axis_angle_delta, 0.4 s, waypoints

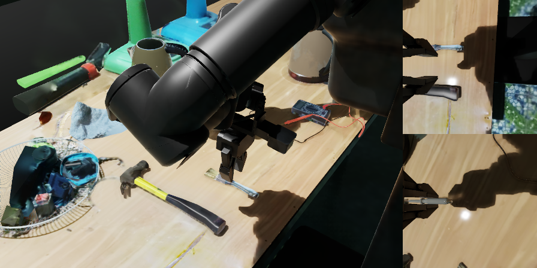R 392 -28 61, 19 9 -98, -45 89 0, 12. L 175 156 112, 3 1 -100, -5 100 0, 38. Camera -204 769 766, 49 -63 -61, -79 -61 1

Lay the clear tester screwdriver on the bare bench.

right position: -15.0 -3.0 0.3; rotation: -0.01 0.01 -1.00 18.2; gripper: 0.0
left gripper: 3.9
